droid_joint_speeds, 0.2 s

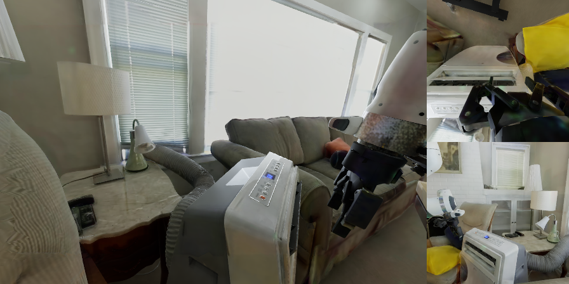R joints 51 14 -14 -152 -41 176 66, 343 293 256, 21 5 -98, -22 98 0, 87. Camera 343 688 494, 63 -74 -26, -76 -65 3

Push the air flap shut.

[-0.01, 0.00, 0.01, 0.00, 0.01, 0.00, -0.01, 0.00]
